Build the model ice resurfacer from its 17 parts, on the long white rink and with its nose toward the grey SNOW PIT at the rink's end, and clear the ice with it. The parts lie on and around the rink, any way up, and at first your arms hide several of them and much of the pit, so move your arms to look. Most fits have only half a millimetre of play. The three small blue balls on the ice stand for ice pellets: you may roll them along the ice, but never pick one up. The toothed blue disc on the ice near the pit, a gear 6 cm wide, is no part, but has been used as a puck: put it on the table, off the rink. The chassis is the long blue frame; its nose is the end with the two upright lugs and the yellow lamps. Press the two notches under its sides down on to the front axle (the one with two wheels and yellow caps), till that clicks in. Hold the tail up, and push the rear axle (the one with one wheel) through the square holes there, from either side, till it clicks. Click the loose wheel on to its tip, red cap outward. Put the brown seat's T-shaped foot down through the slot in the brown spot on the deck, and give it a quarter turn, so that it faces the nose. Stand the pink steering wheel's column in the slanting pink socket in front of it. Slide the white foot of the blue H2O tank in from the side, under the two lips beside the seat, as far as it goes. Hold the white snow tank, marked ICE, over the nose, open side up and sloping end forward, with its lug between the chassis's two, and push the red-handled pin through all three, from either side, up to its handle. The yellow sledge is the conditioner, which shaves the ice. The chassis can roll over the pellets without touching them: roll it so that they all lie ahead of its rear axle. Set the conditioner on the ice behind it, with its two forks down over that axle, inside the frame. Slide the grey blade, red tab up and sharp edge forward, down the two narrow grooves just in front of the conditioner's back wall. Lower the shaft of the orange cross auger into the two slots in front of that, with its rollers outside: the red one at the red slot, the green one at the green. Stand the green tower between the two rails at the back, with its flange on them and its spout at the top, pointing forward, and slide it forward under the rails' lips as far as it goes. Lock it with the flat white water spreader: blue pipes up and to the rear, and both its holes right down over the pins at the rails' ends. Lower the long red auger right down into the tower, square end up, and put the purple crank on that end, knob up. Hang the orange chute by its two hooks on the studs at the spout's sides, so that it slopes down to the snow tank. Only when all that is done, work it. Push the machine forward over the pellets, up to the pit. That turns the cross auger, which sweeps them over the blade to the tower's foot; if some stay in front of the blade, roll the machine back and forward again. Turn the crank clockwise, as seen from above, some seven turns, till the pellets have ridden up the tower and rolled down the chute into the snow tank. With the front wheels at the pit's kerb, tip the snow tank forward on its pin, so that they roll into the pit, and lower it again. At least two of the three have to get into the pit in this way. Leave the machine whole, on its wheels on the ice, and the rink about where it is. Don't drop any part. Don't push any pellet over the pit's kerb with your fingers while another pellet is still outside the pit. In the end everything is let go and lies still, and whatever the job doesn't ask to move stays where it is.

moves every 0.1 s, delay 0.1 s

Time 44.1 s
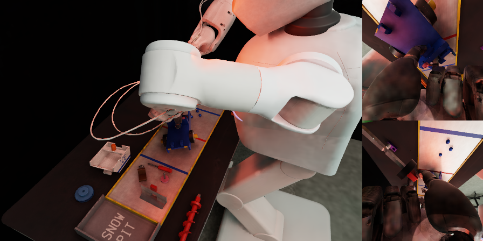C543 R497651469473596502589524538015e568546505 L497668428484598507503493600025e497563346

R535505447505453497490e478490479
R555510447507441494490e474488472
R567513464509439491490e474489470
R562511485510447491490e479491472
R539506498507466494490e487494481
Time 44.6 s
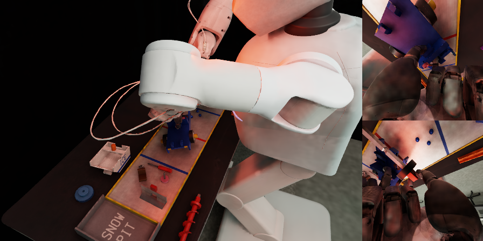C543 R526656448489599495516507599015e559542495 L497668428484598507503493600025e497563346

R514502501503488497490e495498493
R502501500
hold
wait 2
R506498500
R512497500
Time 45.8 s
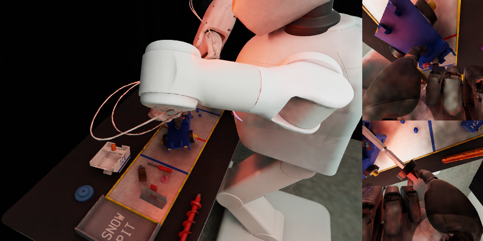C543 R537655448492600495506505600015e563541498 L497668428484598507503493600025e497563346

R509498500
R509498499499500501490e511503512
R512497499e514504514
R514497499499501500490
R510498499
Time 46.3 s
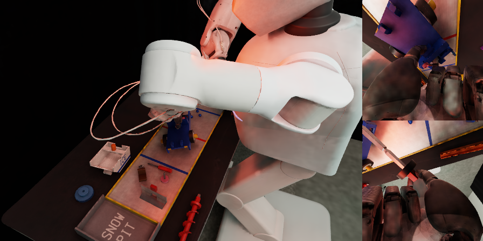C543 R543654448491599494506507600015e568541502 L497668428484598507503493600025e497563346

R508501498498501500490
R510503498
R510503497
R509503497499501500490
R506502499e506506507
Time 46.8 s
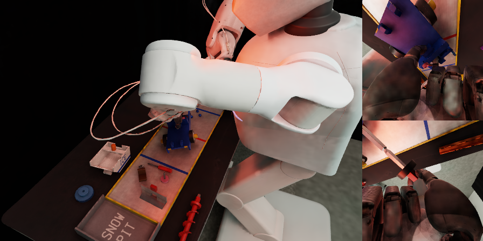C543 R547654447491599492507509599015e570541504 L497668428484598507503493600025e497563346

R503503499
R502505497499500500490
R502506497
R501506498499500500490
R501505498
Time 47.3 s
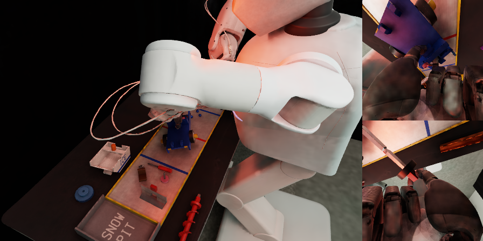C543 R549657446491599490508510599015e570545506 L497668428484598507503493600025e497563346

R501504498
R501504498499500500490
R501503498
R501503498
R500503499
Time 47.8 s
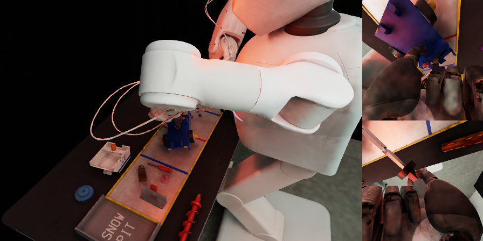C543 R550659445491599489508511599015e569547507 L497668428484598507503493600025e497563346

R500503499
R500503498
R500503498499501500490
R500504499
R500504499
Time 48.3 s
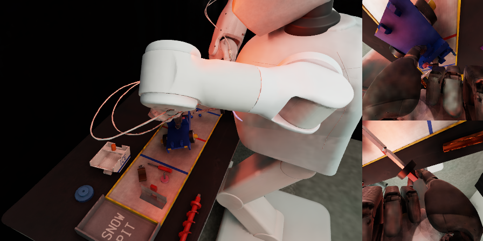C543 R550661444491599489509512599015e568548507 L497668428484598507503493600025e497563346

R500503498
R500503498
R500502499
hold
hold
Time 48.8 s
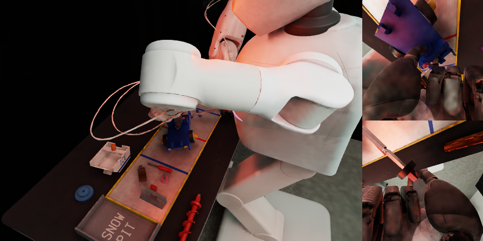C543 R550662443491599488509512599015e567549507 L497668428484598507503493600025e497563346

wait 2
R499500502500500501490
R499499504500499502490
R499499505
R498500504
R497501502
R496501501
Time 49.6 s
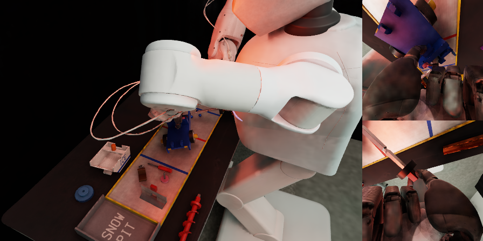C543 R548662445490599489508512599015e566548505 L497668428484598507503493600025e497563346

R494502500
R492502500
R492502500
R491502501e499506502
R491502501e500506503
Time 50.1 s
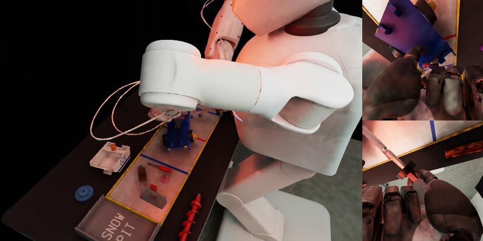C543 R545663445490599488507513599015e564549504 L497668428484598508502493600025e497563346

R491503501
R491503501
R492502501
R492502501
R491503501
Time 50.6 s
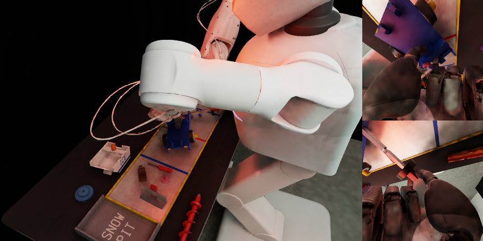C543 R540664445490599488507513599015e562551504 L497668428484598508502493600025e497563346

R490503501
R490502501
R490502500e500506502
R489502500e500507503
R491501500 L502499501
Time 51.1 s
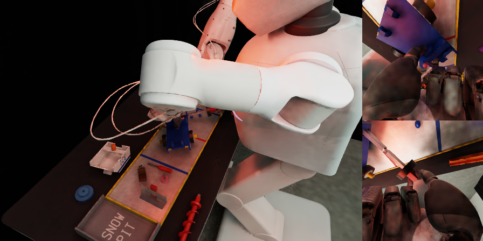C543 R536666446491599489507512599015e560553503 L496668428483598507502493600025e497563346

R492500499 L503499501
R490500499 L503500501
R488501499 L503500501
R500500500500500500490 L504500501
R500500500 L504499501
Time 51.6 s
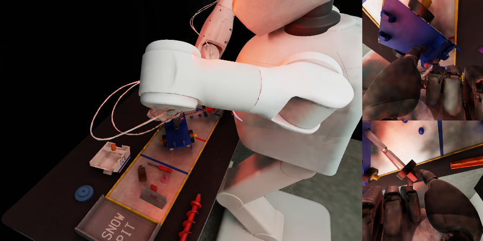C543 R534667446491599489506511599015e559555502 L497668428483598507502493600025e497563346

R496500500 L502499501
R497500500 L502499501
R498500500 L503499502
R498499500 L502499502
R499502502499499503490 L502499501
R499504503498498505490 L502499501
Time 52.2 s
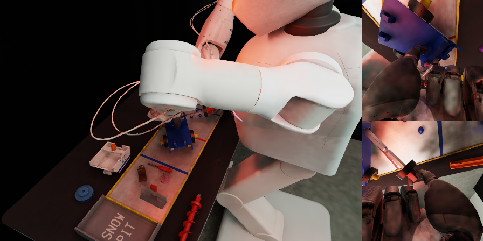C543 R534667447490599489504512599015e559555502 L497668428483598507502493600025e497563346

R500503503498498504490 L502500501
R500503503498498503490 L502500501
R499502502499498500490 L502499501
R499501501 L502499501
L502499502
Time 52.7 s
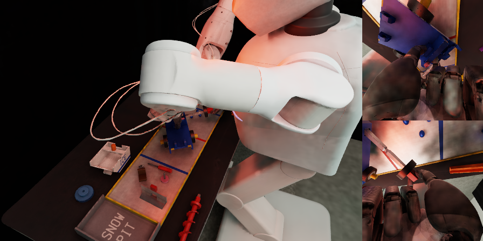C543 R534669448487598486500514599015e560556504 L497668428483598507502494600025e497563346

L502499502
L502499502
L502499502
L502499501
L501499501
L501499502
R501499500 L502499502
R503498499500502500490 L502499501
R504498499
R504498499
R505497499
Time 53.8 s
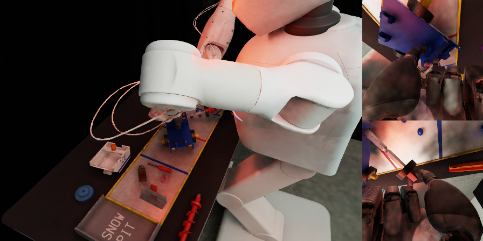C543 R535668448487598487502514599015e560555504 L498668428484598508503493600025e497563346

R506497498
R506497497499502500490 L498501500
R506497496
R504498498
R503498498500501501490
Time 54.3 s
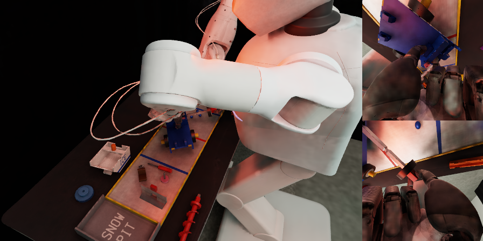C543 R538667447488598486504514599015e561554504 L497668428484598507503493600025e497563346

R504498498
R504498498500501500490
R504498498
R503498498500501500490
R503498497
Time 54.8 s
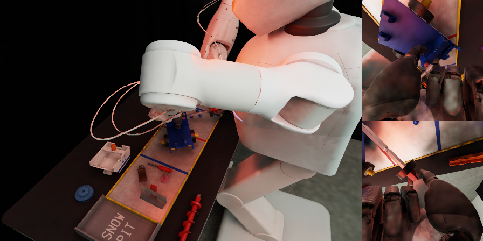C543 R540666446487598488506513599015e561552503 L498668428484598507503493600025e497563346

R503498498
R503498498499501500490
R503498498
R503498498500501500490
R503498498
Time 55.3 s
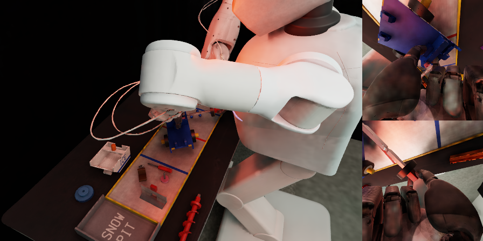C543 R541665445487598487508514599015e562551503 L498668428484598508503493600025e497563346

R503498498500501500490
R504498498
R504499498499501499490
R504499498
R503499498
